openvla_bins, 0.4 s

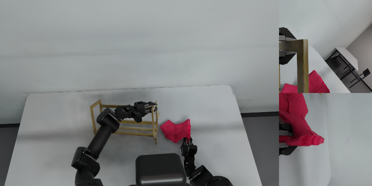R 310 290 1270, 12 -69 72, 99 10 -6, 13. L 91 82 1182, 94 -15 31, 6 95 29, 20. Camera 1348, -1 -47 -88

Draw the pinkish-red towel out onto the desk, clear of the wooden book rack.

172 137 134 124 129 130 0 128 128 128 128 128 128 0
